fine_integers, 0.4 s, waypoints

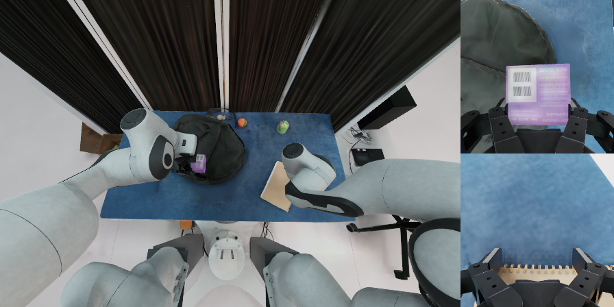R 353 -344 23, -19 -42 -89, -91 41 1, 85. L 400 151 180, -1 -26 -97, -100 3 0, 58. Camera 187 1 848, 36 0 -93, 4 -100 1
35320,-34437,2257,14749,-22791,3510,8497,39979,15127,18000,20483,-21128,2669,5824

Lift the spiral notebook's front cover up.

37836,-32051,1442,16157,-22453,3556,8499,39984,15120,18004,20483,-21124,2671,1841
